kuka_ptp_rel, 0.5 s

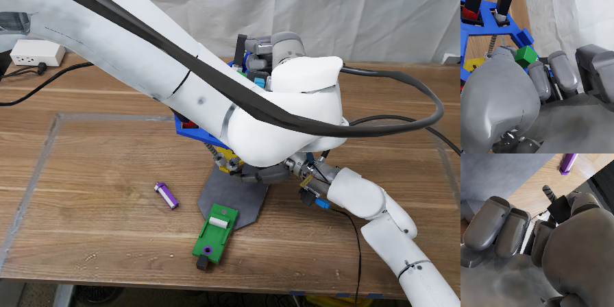R joints -43 -25 -23 -77 -10 27 26, 531 23 109, -20 85 -48, -97 -23 0, 22, tips -28 -152 233, -28 -187 237, -7 -141 131, 15 -145 126, 32 -144 124. L joints -78 5 122 -123 19 48 -68, 518 19 375, 42 77 -48, 89 -46 4, 24, tips -48 144 237, -47 176 237, -18 134 146, 1 139 144, 16 150 121. Camera 2 10 853, 61 3 -79, 5 -100 1

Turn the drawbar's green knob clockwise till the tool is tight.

R: PTP_REL {A1 0.00, A2 0.00, A3 0.00, A4 -0.04, A5 0.02, A6 0.10, A7 0.01}
R: GRIP(0.0)
L: PTP_REL {A1 -0.22, A2 0.49, A3 0.18, A4 -0.66, A5 0.11, A6 0.09, A7 0.58}
L: GRIP(0.0)
L: SET_thumb({thumb_x 0.9, thumb_y 2.2, thumb_z -0.8})
L: SET_index({index_x 0.6, index_y -1.9, index_z -0.6})
